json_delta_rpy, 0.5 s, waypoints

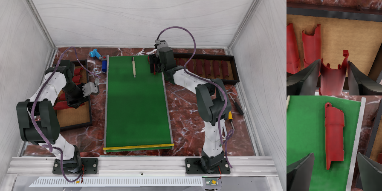R 519 -85 111, 83 23 -50, 27 -96 1, 63. L 286 324 89, 6 -20 -98, -97 -25 -1, 37. Camera -182 6 952, 51 -1 -86, 0 -100 1

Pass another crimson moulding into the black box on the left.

{"right": {"position": {"x": 4.4, "y": 2.1, "z": -4.7}, "rotation": {"roll": 0.2, "pitch": -0.5, "yaw": 1.0}, "grip": 0.72}, "left": {"position": {"x": -2.7, "y": -2.3, "z": -5.8}, "rotation": {"roll": -1.3, "pitch": 1.3, "yaw": 0.2}, "grip": 0.18}}
